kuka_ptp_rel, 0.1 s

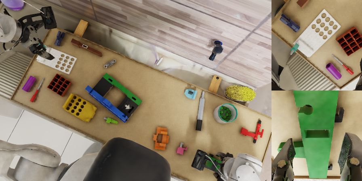R joints -71 25 78 -136 -5 -47 65, 242 -336 46, 0 0 -100, 100 1 0, 68. L joints 75 23 -87 -92 -28 -45 -69, 389 442 209, 29 -30 -91, -71 -70 1, 119. Camera 189 1 1060, 19 8 -98, 40 -91 0

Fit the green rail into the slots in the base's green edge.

R: PTP_REL {A1 -0.02, A2 -0.10, A3 -0.10, A4 0.01, A5 -0.10, A6 0.00, A7 -0.01}
R: GRIP(68.2)
L: GRIP(119.8)
